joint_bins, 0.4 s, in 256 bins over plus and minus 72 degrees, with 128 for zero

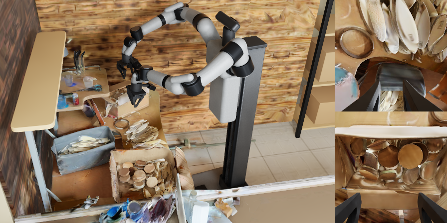R joints -60 82 -58 -106 -7 -8 -75, 402 -347 226, -1 0 -100, 93 38 -1, 59. L joints -65 9 -70 -88 -33 -8 -80, 433 -122 176, 14 -1 -99, -21 98 -4, 24. Camera 838 1498 1267, -28 -78 -56, -94 34 0

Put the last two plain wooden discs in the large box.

done
